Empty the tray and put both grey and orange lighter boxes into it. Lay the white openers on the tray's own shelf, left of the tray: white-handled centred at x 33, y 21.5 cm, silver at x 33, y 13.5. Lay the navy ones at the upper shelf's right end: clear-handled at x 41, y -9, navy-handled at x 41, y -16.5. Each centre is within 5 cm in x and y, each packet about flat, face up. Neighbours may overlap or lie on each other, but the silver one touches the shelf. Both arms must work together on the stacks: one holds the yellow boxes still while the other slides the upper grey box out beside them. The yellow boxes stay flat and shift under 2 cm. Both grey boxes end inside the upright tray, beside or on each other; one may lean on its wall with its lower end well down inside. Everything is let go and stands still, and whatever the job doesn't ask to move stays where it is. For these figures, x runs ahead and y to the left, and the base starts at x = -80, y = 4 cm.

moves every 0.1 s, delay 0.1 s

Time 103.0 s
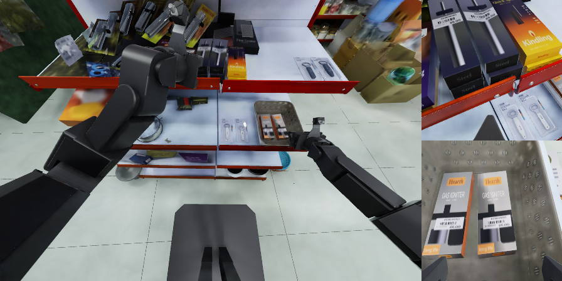C560 R599632336502555584600500498068e626581229 L491559344538549578590500456000e414578283

hold
hold
hold
hold
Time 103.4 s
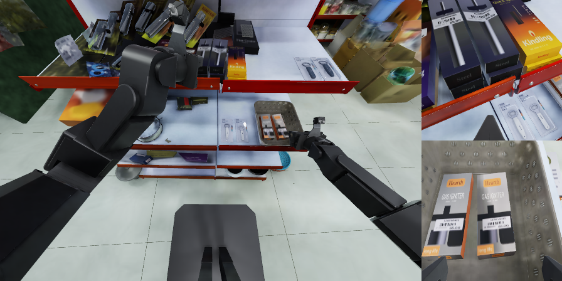C560 R600631336502555584600500498068e626580229 L491559344538549578590500456000e414578283

hold
hold
hold
hold
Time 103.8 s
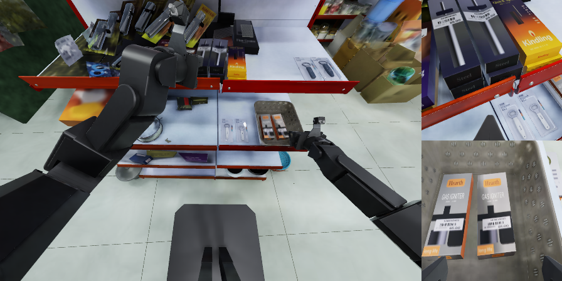C560 R600631336502555584600500498068e626580229 L491559344538549578590500456000e414578283

hold
hold
hold
hold
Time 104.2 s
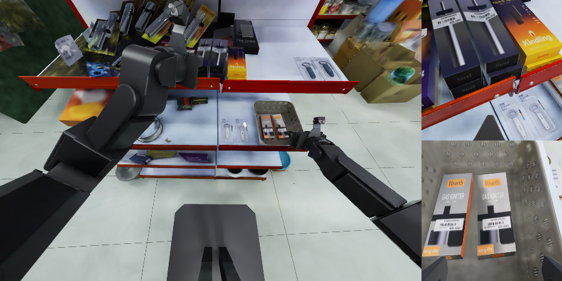C560 R600631336502555584600500498068e626580229 L491559344538549578590500456000e414578283

hold
hold
hold
hold
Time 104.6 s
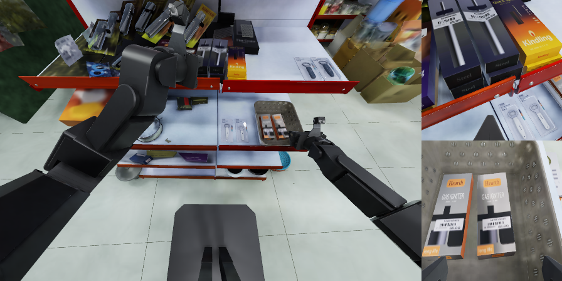C560 R600631336502555584600500498068e626580229 L491559344538549578590500456000e414578283

done
